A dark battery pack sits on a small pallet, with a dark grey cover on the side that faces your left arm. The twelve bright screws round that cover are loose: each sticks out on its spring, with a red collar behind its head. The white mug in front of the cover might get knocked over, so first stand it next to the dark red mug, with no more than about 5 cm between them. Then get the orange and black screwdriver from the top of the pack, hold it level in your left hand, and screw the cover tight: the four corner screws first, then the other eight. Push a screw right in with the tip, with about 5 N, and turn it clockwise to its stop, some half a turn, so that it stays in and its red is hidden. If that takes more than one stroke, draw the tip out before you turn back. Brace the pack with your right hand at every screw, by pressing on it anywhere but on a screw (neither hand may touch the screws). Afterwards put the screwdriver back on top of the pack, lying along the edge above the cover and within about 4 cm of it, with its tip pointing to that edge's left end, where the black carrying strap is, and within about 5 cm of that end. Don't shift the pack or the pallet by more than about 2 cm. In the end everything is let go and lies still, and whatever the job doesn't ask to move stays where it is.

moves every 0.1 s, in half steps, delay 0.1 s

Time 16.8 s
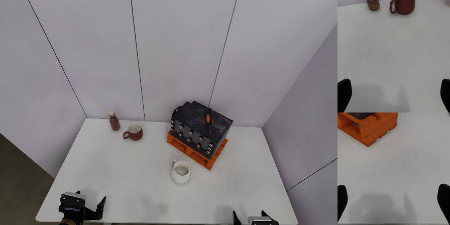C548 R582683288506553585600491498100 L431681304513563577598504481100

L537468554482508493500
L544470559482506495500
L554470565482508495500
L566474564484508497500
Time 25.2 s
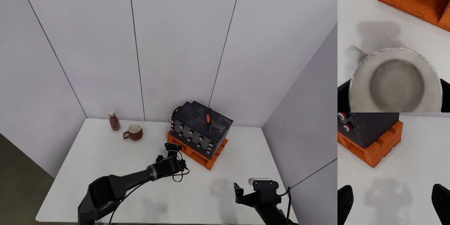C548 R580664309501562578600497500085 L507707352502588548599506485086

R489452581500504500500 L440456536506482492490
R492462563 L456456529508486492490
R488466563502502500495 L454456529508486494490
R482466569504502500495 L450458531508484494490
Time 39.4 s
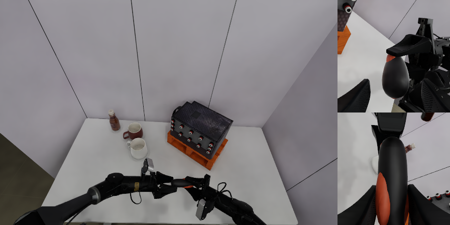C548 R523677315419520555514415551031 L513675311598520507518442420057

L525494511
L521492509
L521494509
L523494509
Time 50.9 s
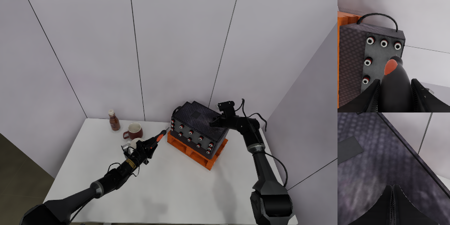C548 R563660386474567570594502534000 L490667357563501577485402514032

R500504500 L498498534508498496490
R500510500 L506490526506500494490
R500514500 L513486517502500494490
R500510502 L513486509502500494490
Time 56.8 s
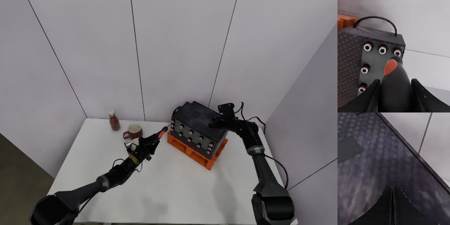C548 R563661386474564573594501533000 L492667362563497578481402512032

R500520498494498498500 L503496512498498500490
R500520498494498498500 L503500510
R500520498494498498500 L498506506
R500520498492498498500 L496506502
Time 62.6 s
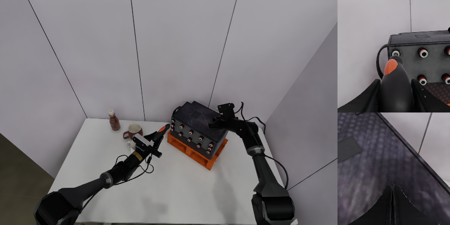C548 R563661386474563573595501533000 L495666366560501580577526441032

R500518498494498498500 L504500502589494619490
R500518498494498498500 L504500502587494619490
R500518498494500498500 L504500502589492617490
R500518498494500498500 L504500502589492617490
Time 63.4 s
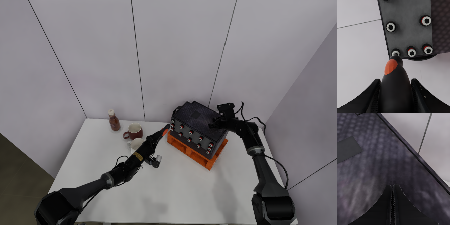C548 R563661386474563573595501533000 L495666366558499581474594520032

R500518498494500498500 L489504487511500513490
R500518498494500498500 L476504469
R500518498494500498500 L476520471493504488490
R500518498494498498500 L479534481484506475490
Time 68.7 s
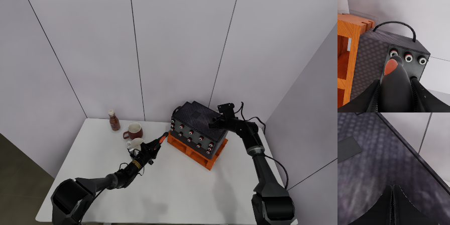C548 R563661386474563573595501533000 L493682365563497578477404515032

R500518498494498498500 L504506500
R500518498494500498500 L504506500
R500518498494500498500 L504506500
R500518498494500498500 L506506500
R500518498494498498500 L504504500
R500518498494498498500 L504504500
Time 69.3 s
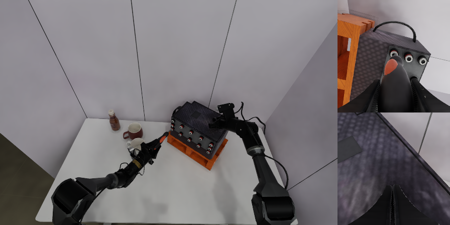C548 R563661386474563573595501533000 L493682365563497578477404515032

R500518498494498498500
R500518498494500498500
R500518498494500498500
R500518498494500498500
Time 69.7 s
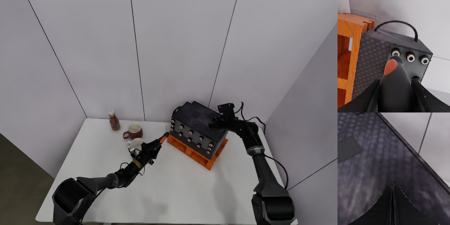C548 R563661386474563573595501533000 L494682365564498577478404515032

R500518498494498498500 L498498500
R500518498494498498500 L498498502500498500490
R500518498494498498500 L500500502
R500518498494500498500 L502500500
R500518498494500498500 L502500500
R500518498494500498500 L502500500498500498490
R500518498494498498500 L504500504
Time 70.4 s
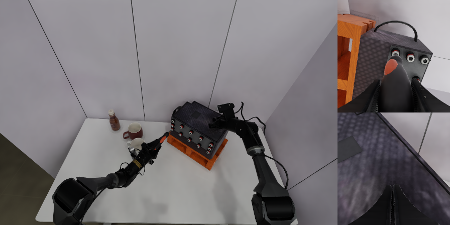C548 R563661386474563573595501533000 L494682365563498577479403514032

R500518498494498498500 L506498508
R500518498494498498500 L507498510
R500518498494500498500 L504500508
R500518498494500498500 L502500506
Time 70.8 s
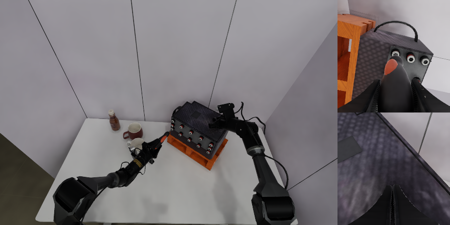C548 R563661386474563573595501533000 L494682366563498577479403515032

R500518498494500498500 L502500504
R500518498494498498500
R500518498494498498500
R500518498494498498500
R500518498494500498500
R500518498494500498500
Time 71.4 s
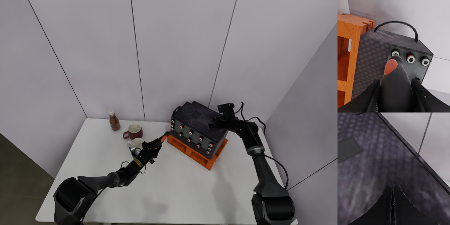C548 R563661386474563573595501533000 L494682366563498577478404515032

R500518498494500498500
R500518498494498498500 L500498502528496536490
R500518498494498498500 L500500502557494575490
R500518498494498498500 L502500502580494605490
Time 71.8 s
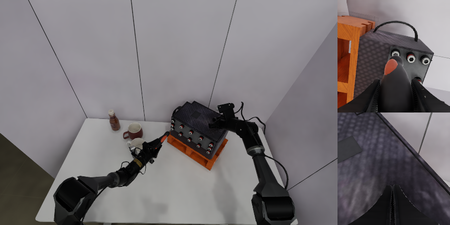C548 R563661386474563573595501533000 L494682366563498577500400498032

R500518498494500498500 L502500502587492617490
R500518498494500498500 L500500502589492621490
R500518498494500498500 L500500502589492621490
R500518498494498498500 L500500502589492621490
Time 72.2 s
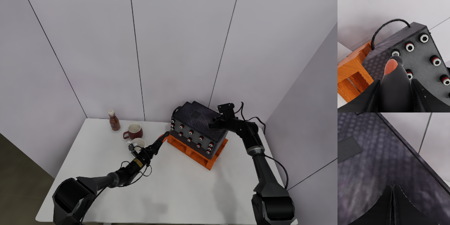C548 R563661386474563573595501533000 L494682366563500578552426457032

R500518498494498498500 L500502502589492621490
R500518498494498498500 L500502502587492621490
R500518498494500498500 L500502502587492619490
R500518498494500498500 L500502504587492619490
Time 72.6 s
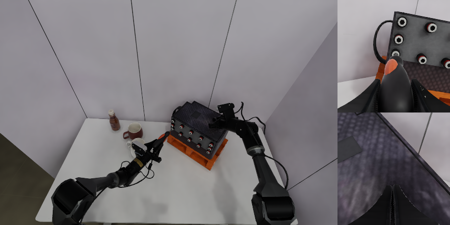C548 R563661386474563573595501533000 L495682366562502579579501438032

R500518498494500498500 L500502504587492619490
R500518498494498498500 L498502504587492619490
R500516498 L500502504587490617490
R500516498494498498500 L500502504587490617490
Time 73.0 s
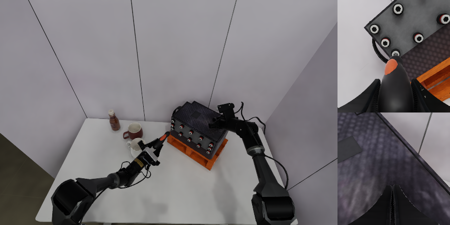C548 R563661386474563573595501533000 L495682366560502580545582465032

R500516498 L498502504587492617490
R500516498 L498502504589492617490
R500516498 L498502504589492615490
R500516498 L498502504561494578490
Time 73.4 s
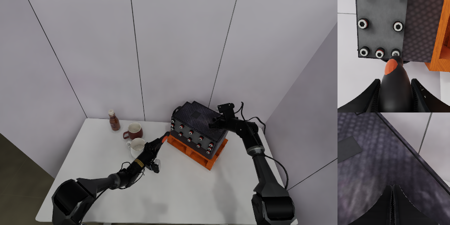C548 R563661386474563573595501533000 L495682366559500581484598512032

R500516498 L498502504532496540490
R500516498 L485502487511496511490
R500516498 L474504469
R500516498 L486504465491500487490
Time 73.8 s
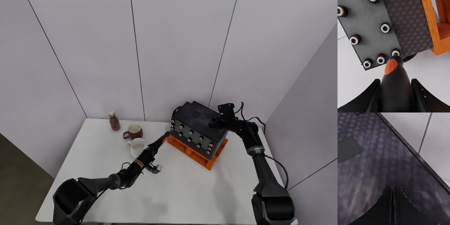C548 R563661386474563573595501533000 L494683365558499581472594521032

R500516498 L502500464482504471490
R500516498 L531494456478506465490
R500518498 L549492445480506465490
R500516498 L558494438482504467490
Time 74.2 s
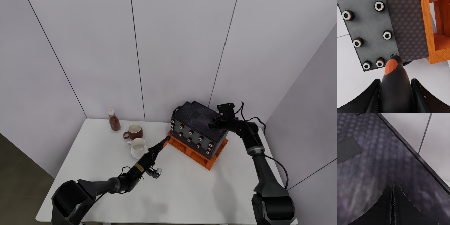C548 R563661386474563573595501533000 L498684359561500579485598511032

R500516498 L541494453486502475490
R500516498 L539498456487500477490
R500516498 L547502451484500475490
R500516498 L559500444482502473490
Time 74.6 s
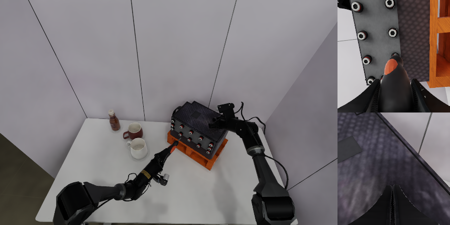C548 R563661386474563573595501533000 L509684349562499578499600503032

R500516498 L544496459487502477490
R500516498 L542494461487500477490
R500518498494500498500 L547494455484500473490
R500518498 L559494446482502471490
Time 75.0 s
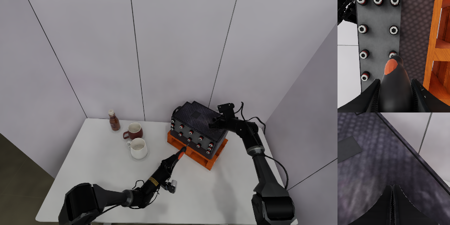C548 R563661386474563573595501533000 L517684343564498577508600496032

R500516498 L544496459487502477490
R500516498 L540496462489500477490
R500518498494498498500 L538496464489500479490
R500516498 L538494464489500479490
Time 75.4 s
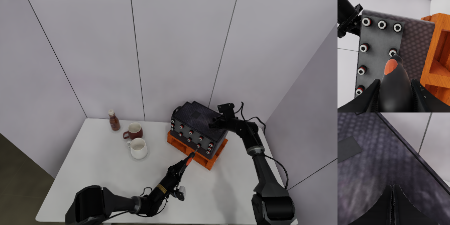C548 R563661386474563573595501533000 L527684335565497576520597487032

R500516498 L532494468489500481490
R500516498 L525494474491500483490
R500516498 L519494479493500486490
R500516498 L509494487495500490490
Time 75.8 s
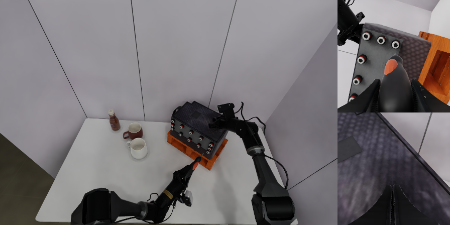C548 R563661386474563573595501533000 L532684331565496576526595483032

R500516498 L502494492470502460490
R500516498 L496494496444504429490
R500516498 L494494498422508404490
R500518498 L494494498416508397490
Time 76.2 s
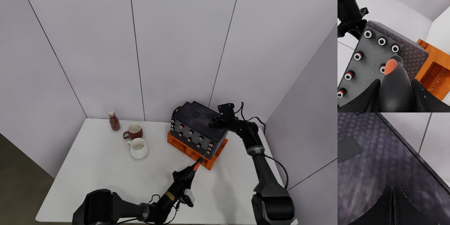C548 R563661386474563573595501533000 L532684331565496576550577461032

R500516498 L496494498413508393490
R500516498 L496494498415508393490
R500516498 L496494498413508393490
R500516498 L494494498414510395490
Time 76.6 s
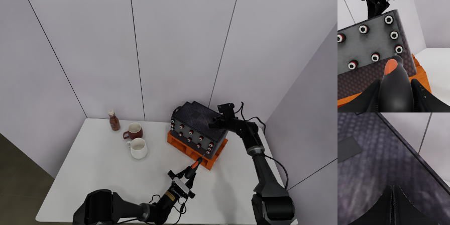C548 R563661386474563573595501533000 L532684331565496576576504436032

R500516498 L494494496414510395490
R500516498 L496494496414510395490
R500516498 L496494496416510395490
R500516498 L496494496416510395490
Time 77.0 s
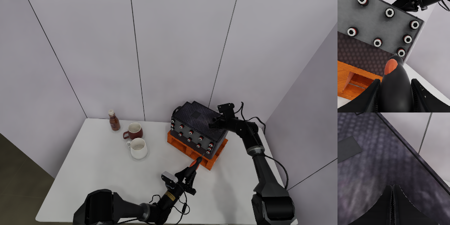C548 R563661386474563573595501533000 L532685331565496576561442446032

R500516498 L496494496416510395490
R500516498 L496494496416510395490
R500516498 L496492496416510395490
R500516498 L496492496416510395490
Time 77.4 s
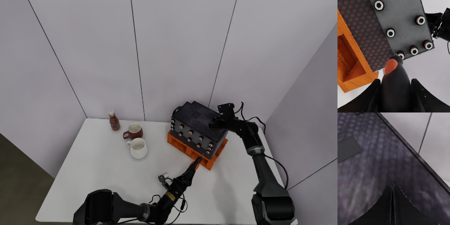C548 R563661386474563573595501533000 L532685331565496576505401491032

R500516498 L496492496416510395490
R500516498 L496492496416510395490
R500516498 L502490498437506420490
R500516498 L508490500459502446490
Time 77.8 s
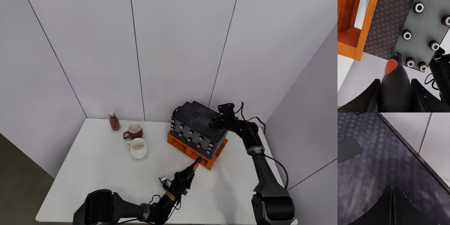C548 R563661386474563573595501533000 L532685331565496576459414530032

R500518498 L512490499474500467490
R500516498 L510494499483500479490
R500516498 L510498499485498485490
R500516498 L512502499487498487490
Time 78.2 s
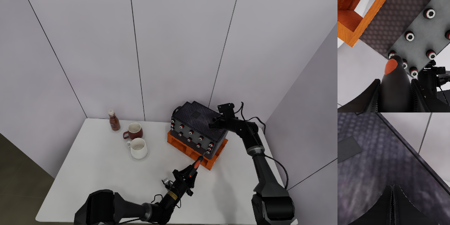C548 R563661386474563573595501533000 L535683332563495578445426539032

R500516498 L510504497489500491490
R500518498 L506504496494500494490
R500518498 L502504494
R500516498 L502504494
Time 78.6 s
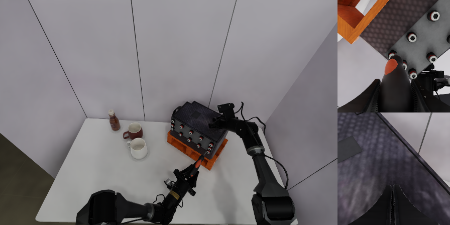C548 R563661386474563573595501533000 L536683332562495578442430541032

R500516498 L500504494
R500516498 L500504496
R500516498 L500502496
R500516498 L500502496
R500516498
R500516498
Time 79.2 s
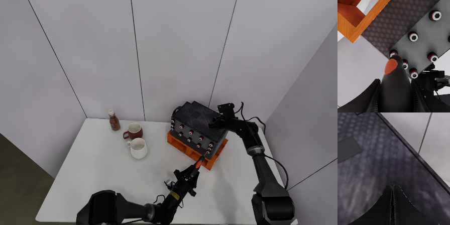C548 R563661386474563573595501533000 L536683332562495578442430542032

R500516498
R500516498
R500516498
R500516498
R500516498
R500516498 L502500498498502500490
R500518498494500498500 L508496496
R500516498 L510494497496500498490
R500516498 L512492499
R500518498494498498500 L510490503
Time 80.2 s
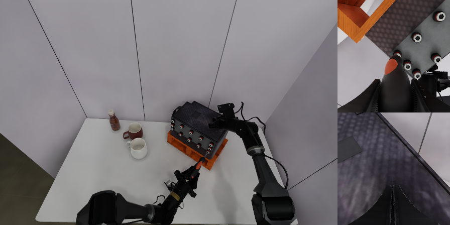C548 R563661386474563573595501533000 L537684331563497578442431543032

R500516498 L508490502
R500516498 L506492502
R500516498 L504492502
R500516498 L504492502
R500516498 L506492502
R500516498 L504494502
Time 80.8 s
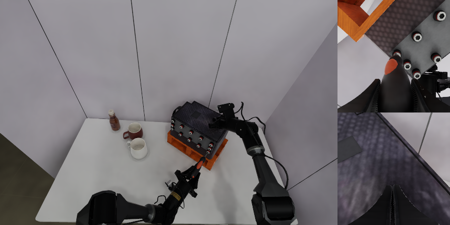C548 R563661386474563573595501533000 L537683331562497578442431543032

R500516498 L504494502
R500516498 L502496500
R500516498 L500496500
R500516498
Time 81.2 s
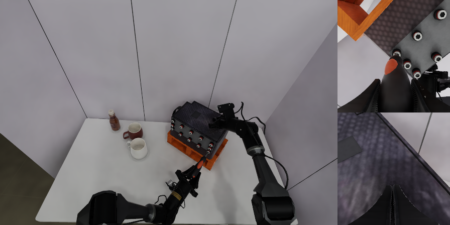C548 R563661386474563573595501533000 L538683331562496578442431543032

R500516498
R500516498 L500496502500500498490
R500516498 L500494502
R500518498 L500494502500500496490
R500516498 L500492502
R500516498 L500492502
R500518498 L502492502500498494490
R500516498 L502490502500498494490
R500516498 L500492502
R500516498 L502494502498498494490
R500516498 L504496504496498494490
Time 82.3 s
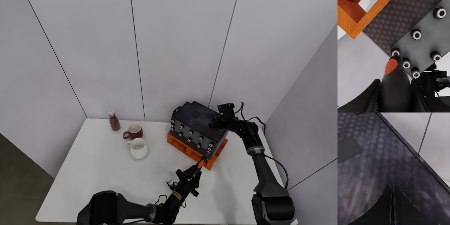C548 R563661386474563573595501533000 L538682332562496579441432543032

R500516498 L504496504496498494490
R500516498 L504496504496498494490
R500516498 L502498504
R500516498 L502498502
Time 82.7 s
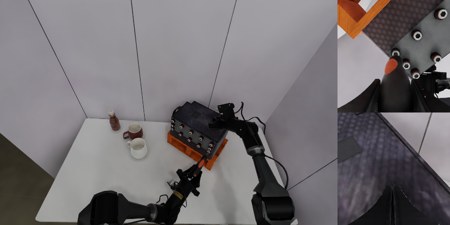C548 R563661386474563573595501533000 L539682332561496579439433543032

R500516498
R500516498
R500516498
R500516498
R500516498
